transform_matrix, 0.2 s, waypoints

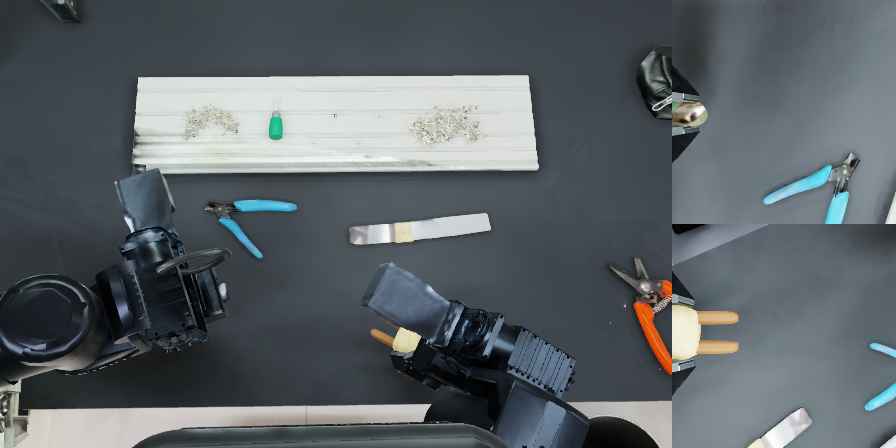R 245 -117 71, 17 30 -94, 88 -48 0, 40. L 280 136 71, 5 1 -100, 32 -95 0, 18. Camera 149 -4 863, 29 -3 -96, -1 -100 3
right matrix: 0.453 0.876 0.166 0.245 0.823 -0.483 0.300 -0.117 0.343 0.001 -0.939 0.071; gripper: 0.040
left matrix: 0.946 0.320 0.049 0.280 0.320 -0.947 0.013 0.136 0.051 0.004 -0.999 0.071; gripper: 0.018

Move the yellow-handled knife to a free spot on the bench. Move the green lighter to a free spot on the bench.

right matrix: 0.466 0.868 0.171 0.249 0.815 -0.496 0.298 -0.123 0.343 0.001 -0.939 0.072; gripper: 0.000
left matrix: 0.946 0.320 0.050 0.282 0.319 -0.948 0.013 0.139 0.052 0.003 -0.999 0.071; gripper: 0.000
